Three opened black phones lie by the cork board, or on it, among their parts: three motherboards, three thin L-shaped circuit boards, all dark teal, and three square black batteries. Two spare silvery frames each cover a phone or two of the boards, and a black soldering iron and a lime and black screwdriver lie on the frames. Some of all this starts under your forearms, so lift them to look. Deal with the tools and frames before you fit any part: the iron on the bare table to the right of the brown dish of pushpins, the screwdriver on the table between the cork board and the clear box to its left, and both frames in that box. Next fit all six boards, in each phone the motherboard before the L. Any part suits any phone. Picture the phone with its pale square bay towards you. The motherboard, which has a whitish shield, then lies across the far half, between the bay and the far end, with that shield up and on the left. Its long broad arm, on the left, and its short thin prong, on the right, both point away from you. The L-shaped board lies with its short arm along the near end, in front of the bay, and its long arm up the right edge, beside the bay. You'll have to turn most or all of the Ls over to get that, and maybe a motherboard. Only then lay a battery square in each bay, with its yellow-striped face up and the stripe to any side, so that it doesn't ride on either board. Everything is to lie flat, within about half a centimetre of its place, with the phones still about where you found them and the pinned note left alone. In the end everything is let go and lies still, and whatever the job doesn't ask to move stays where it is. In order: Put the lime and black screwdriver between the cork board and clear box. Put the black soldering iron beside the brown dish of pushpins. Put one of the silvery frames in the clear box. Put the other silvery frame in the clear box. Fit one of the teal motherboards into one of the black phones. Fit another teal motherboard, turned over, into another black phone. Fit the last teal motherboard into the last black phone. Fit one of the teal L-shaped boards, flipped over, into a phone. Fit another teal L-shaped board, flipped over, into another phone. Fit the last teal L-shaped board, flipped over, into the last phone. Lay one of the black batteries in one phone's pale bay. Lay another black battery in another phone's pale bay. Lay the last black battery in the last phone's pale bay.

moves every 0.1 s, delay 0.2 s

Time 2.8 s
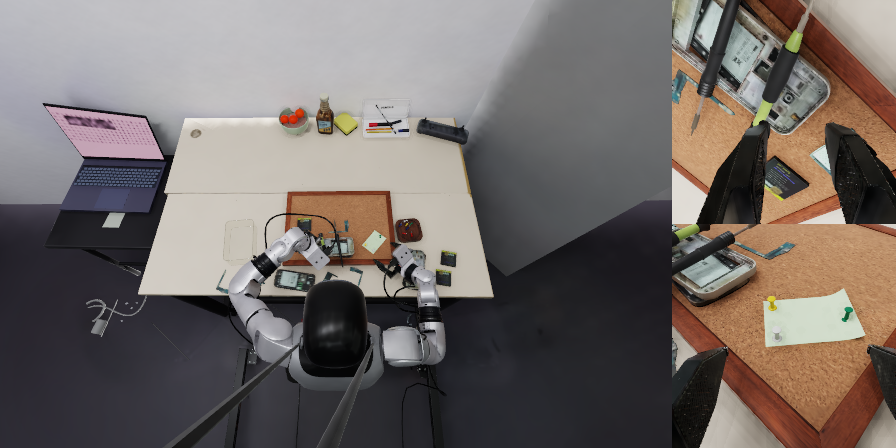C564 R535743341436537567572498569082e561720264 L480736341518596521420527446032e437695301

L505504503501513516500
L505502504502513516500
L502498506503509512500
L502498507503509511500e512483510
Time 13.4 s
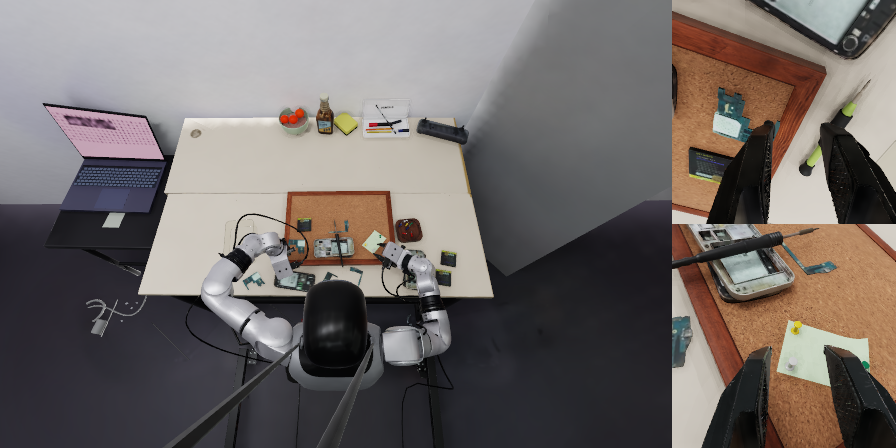C564 R528739341427548550541472587031e565715272 L455738333506599513408510461026e425679293

R488499500507483484500 L531504471492480491500
R489499500507482484500 L529504473492480491500
R489499500507482485500 L527504474492481492500
R490499500507483485500 L521504480494486494500
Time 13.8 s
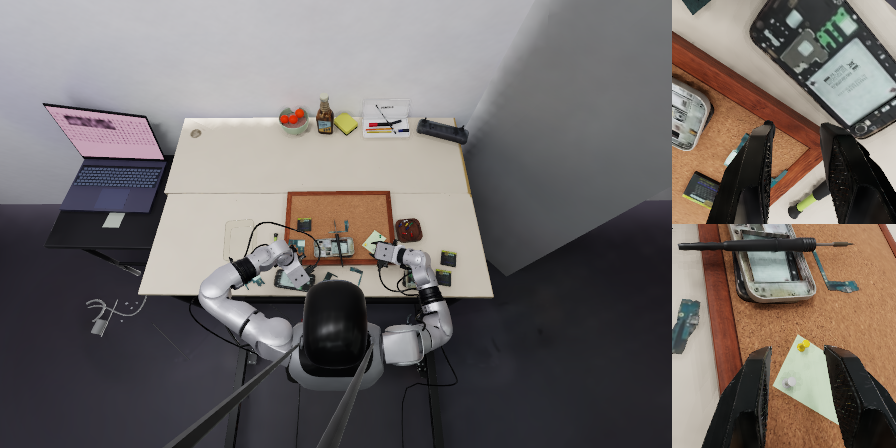C564 R523738341428559537512457590031e565712278 L466738322514599506424514437026e424680292

R490499500508483485500 L516503485496490495500
R491499501508483485500 L509502492498495497500
R490498501508483484500 L506502495499498498500
R490498501507483484500 L504502497
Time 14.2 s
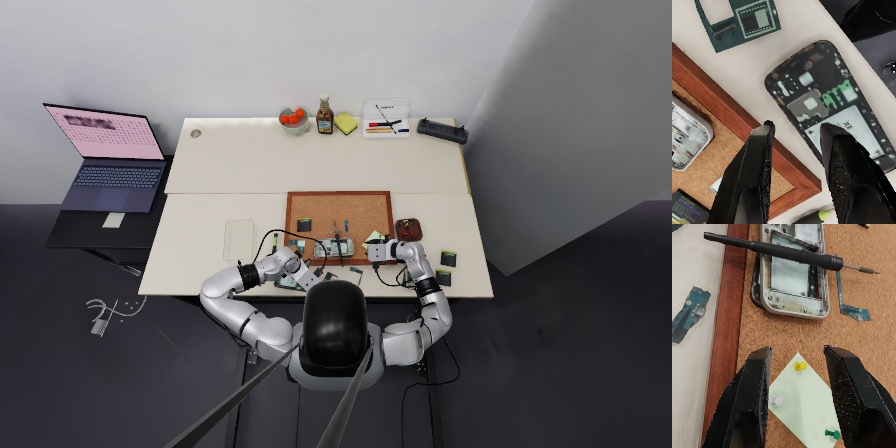C564 R519737342432568528485450585031e564709284 L470739318518598504433515428026e424680292

R490499501507483485500 L503502497
R490500502507483485500 L502502497
R490501501508483485500 L502502497
R490501501508482485500 L502502498
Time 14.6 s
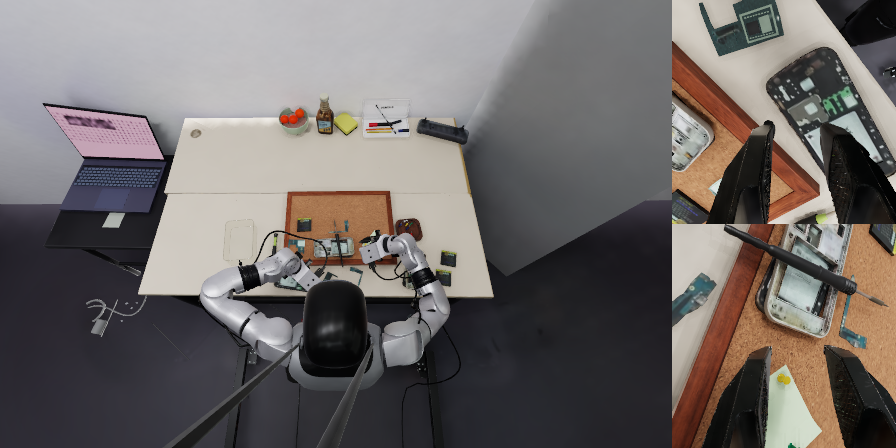C564 R515736342440578520458448575031e562706290 L471739318518598504433515427026e424681292

R490501502508482485500
R489501503508483485500
R490501502508483485500
R490501502508483485500
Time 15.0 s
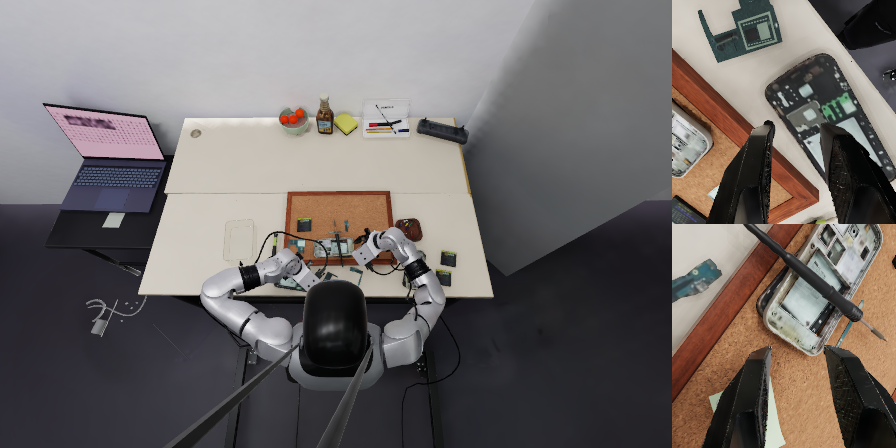C564 R511737342451586516435452558031e558703296 L471739317519598503433515427026e424681292

R490501503508483485500
R489501503508483485500
R490500503508483485500e486483515
R490500503508483485500e485482515
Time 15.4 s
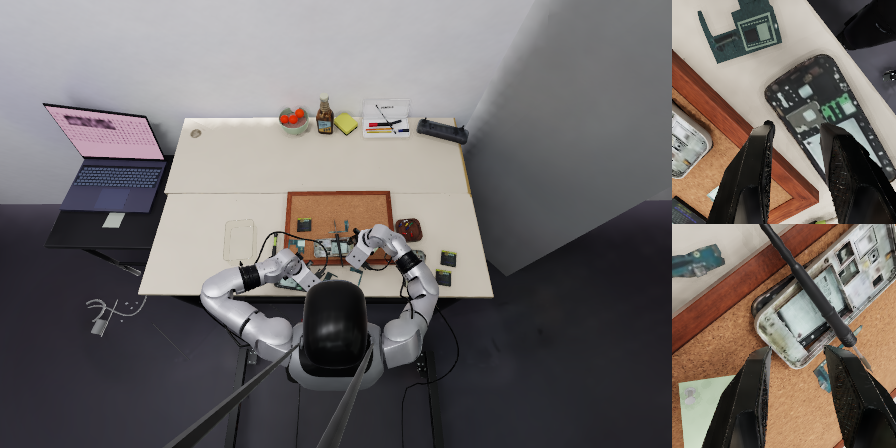C564 R508737342462591514418459541031e554700300 L471739317519598503433515427026e424681292

R491501503508483485500
R490501503507483485500
R490500504508483485500
R491499505508484485500
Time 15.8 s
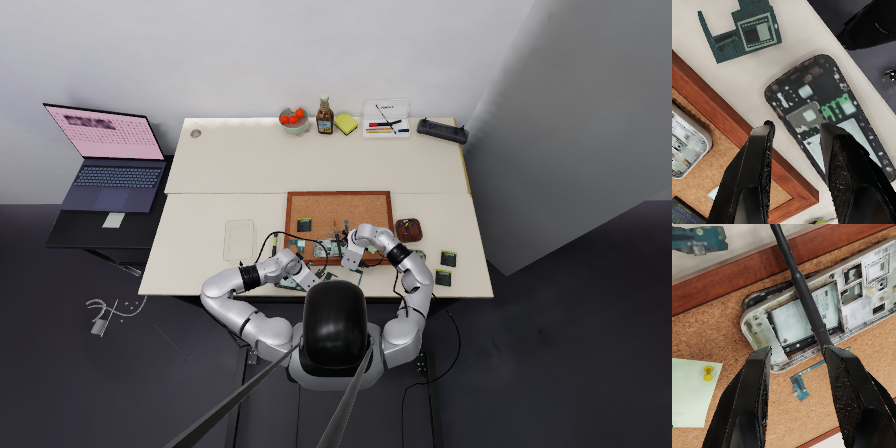C564 R504737343475596515406472519031e549696305 L471739317519598503433515427026e424681292

R492499505508486486500
R494498505506489490500
R495498505506490491500e488486506
R495497505506490491500e487485506
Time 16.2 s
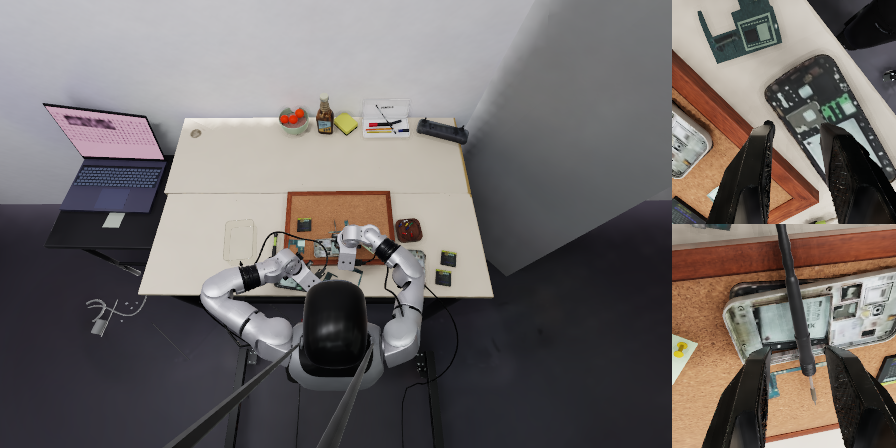C564 R500738343487597518401487498031e543693308 L471739317519598503433515427026e424681292

R494498504505491491500
R494499503504493493500
R495497505504494494500
R497496505504496497500
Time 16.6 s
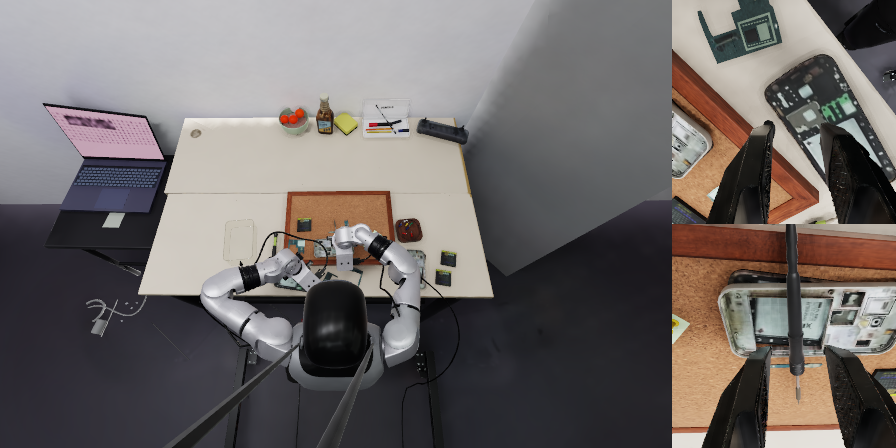C564 R499738343494598521401497487031e539690309 L471739317519598503433515427026e424681292

R498496505503498499500
R500495505
R499496504
R499496504
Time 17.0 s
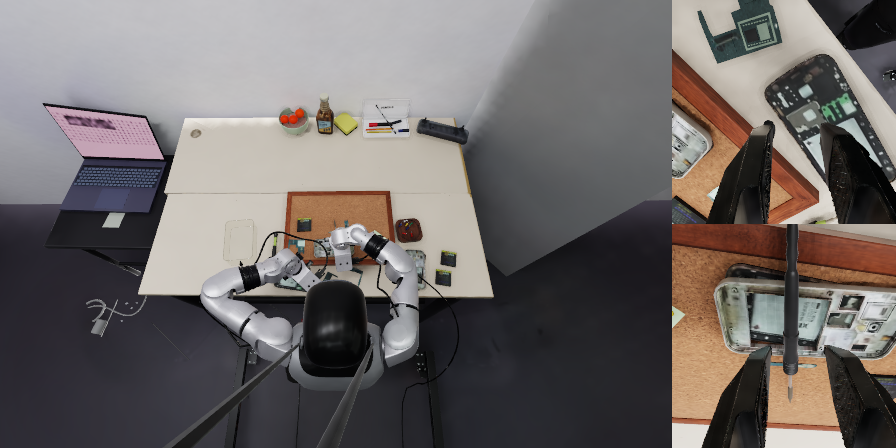C564 R498738344496597523401500483031e537689310 L471739317519598503433515427026e424681292

R499496504
R499496503
R499497502
R499498502
R499498501
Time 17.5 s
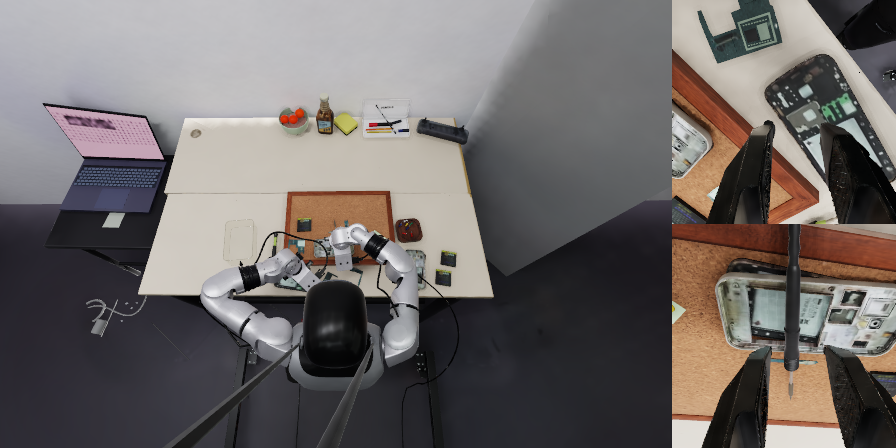C564 R498738344496597524401501483031e537689310 L471739317519598503433515427026e424681292

hold
hold
hold
hold
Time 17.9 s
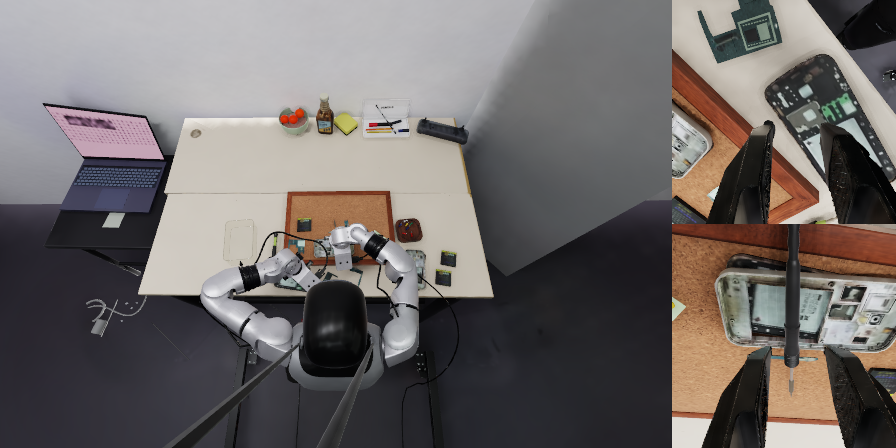C564 R498737345496597524401500483031e537689310 L471739317519598503433515427026e424681292

hold
R500505502
R501509505500499499500
R502517507
R504523508499498498500
R504521507
R505519504
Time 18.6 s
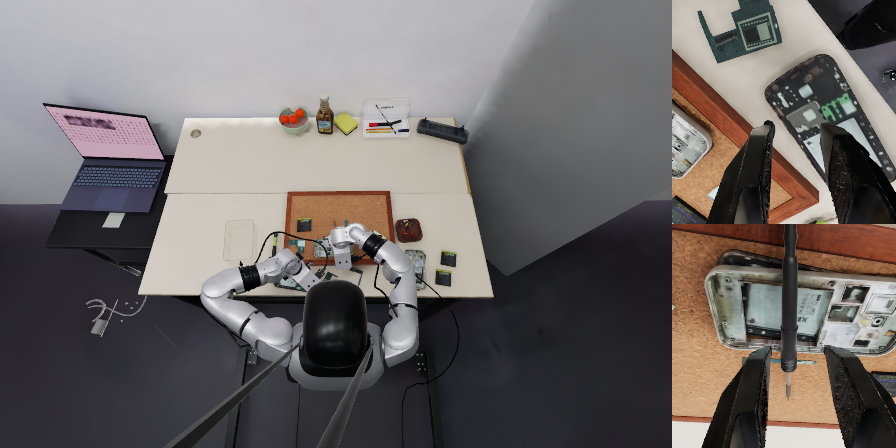C564 R497742347495597524402500481031e535690310 L471739317519598503433515427026e424681292

R504513502
R504510499
R504507499499500499469
R503505498499500499469
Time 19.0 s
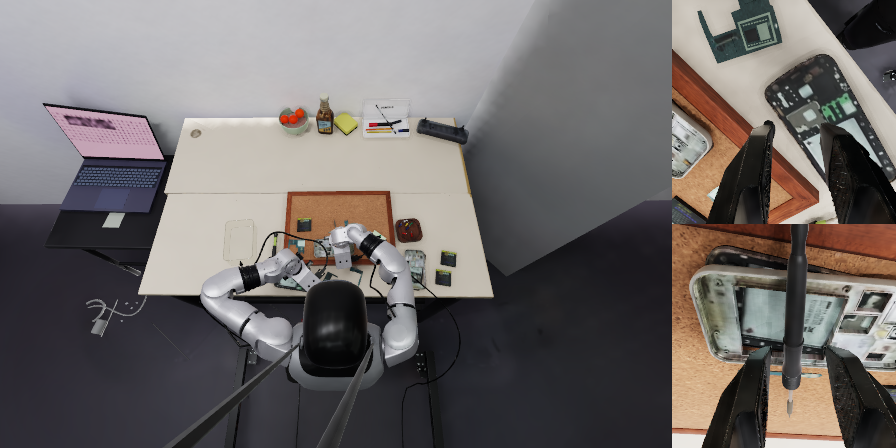C564 R497745348496597524402500481031e533690310 L471739317519598503433515427026e424681292

R503504499499500499482
R504504499499500499489
R504504499499500499489
R503504498499500499489
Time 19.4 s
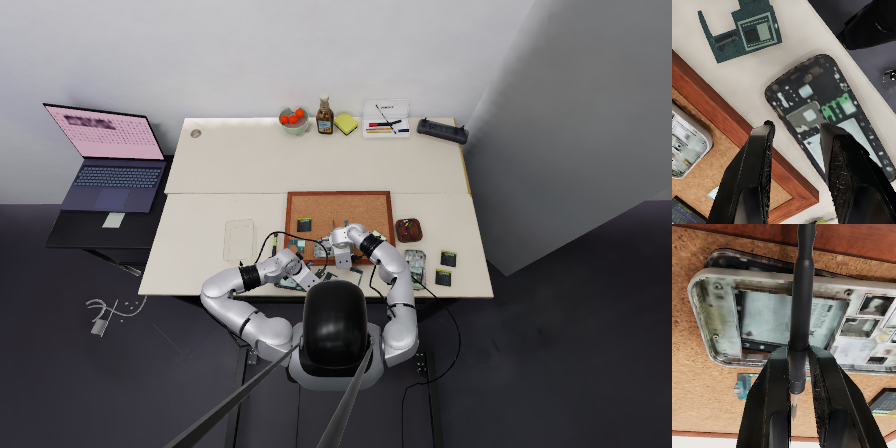C564 R497745348495597524402500481011e533691310 L471739317519598503433515427026e424681292

R503498499
R503493499
R503484499
R499476499
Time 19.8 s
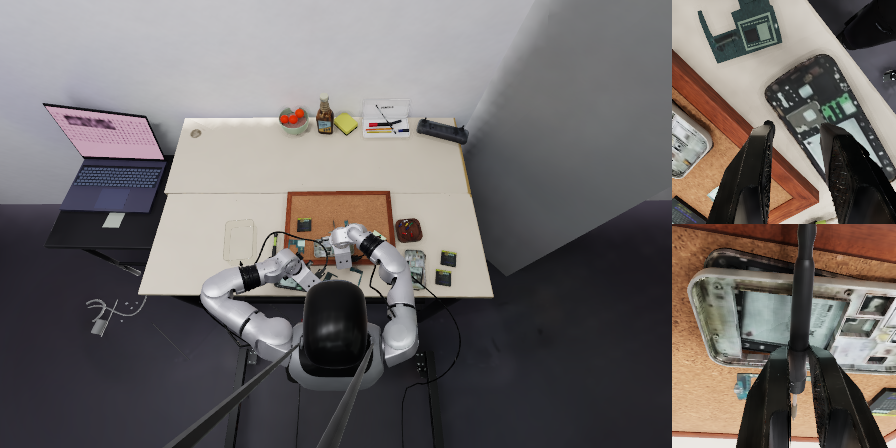C564 R499745348497597524402502481011e533690310 L471739317519598503433515427026e424681292

R496479500
R496489499
R498495500
R498496500
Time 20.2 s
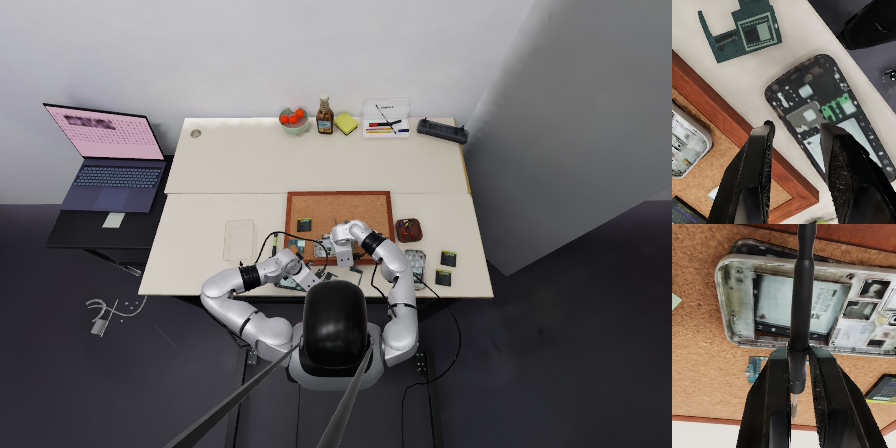C564 R499740348498597523402502481011e534688310 L471739317519598503433515427026e424681292

R498496501
R498496501
R499497501
R499498500
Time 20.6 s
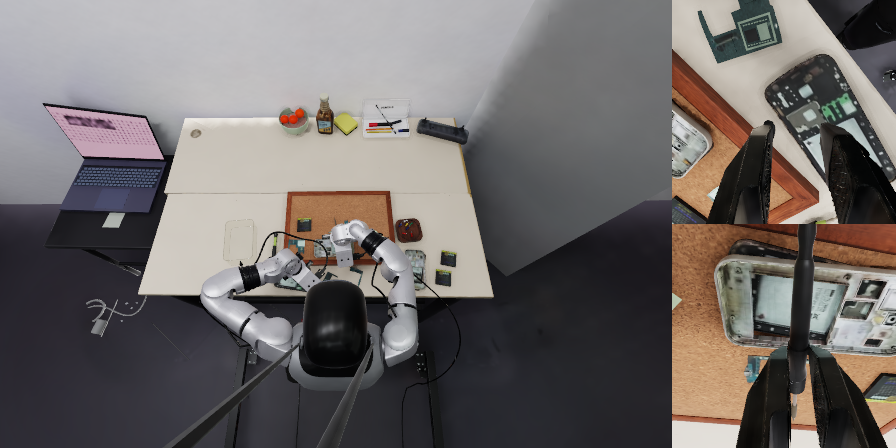C564 R499740348497597524402502481011e534688310 L471739317519598503433515427026e424681292

hold
hold
hold
hold
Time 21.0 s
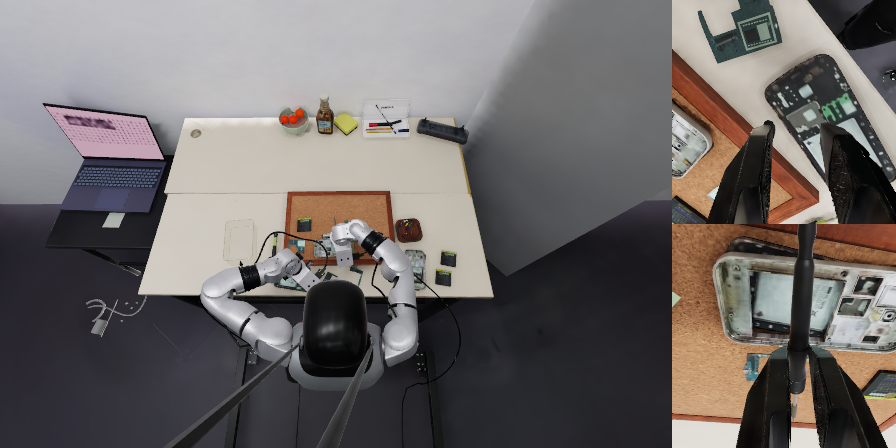C564 R498739348497597523402501481011e535688310 L471739317519598503433515427026e425681292

R507499501501501498490 L502499502499497499500
R515499501501501497490 L504499505498495498500
R527499502501502495490 L508497509496491497500
R536500500500502493490 L510497512495487495500
R534501499499502493490 L509496512496487496500
R534501498499501493490 L508496513496487495500
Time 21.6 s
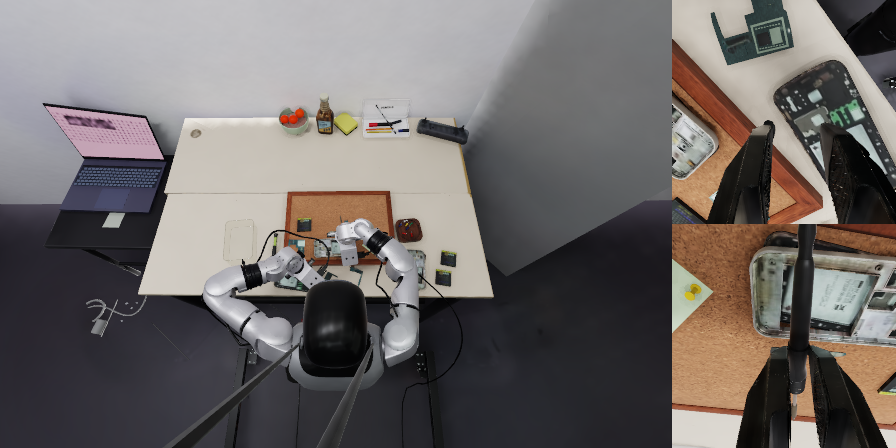C564 R509737349504597526401508485011e540687310 L474739319522598501440514421026e426683294

R537502499499501493490 L510495514496487495500
R542502500500502492490 L511494515496486494500
R542502500500502491490 L512494515496485494500
R543502500500502491490 L511495516496485494500
